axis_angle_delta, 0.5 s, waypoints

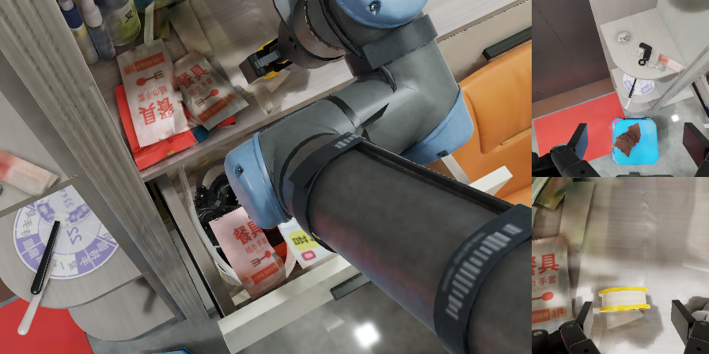R 747 -120 257, 42 19 -89, 42 -91 0, 74. L 373 370 644, 50 3 -86, 3 -100 -2, 88. Camera 304 -33 891, 40 -6 -92, -15 -99 0

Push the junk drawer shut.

right position: -1.4 -0.4 3.1; rotation: 0.18 -0.90 0.40 0.2; gripper: 7.5
left gripper: 8.8
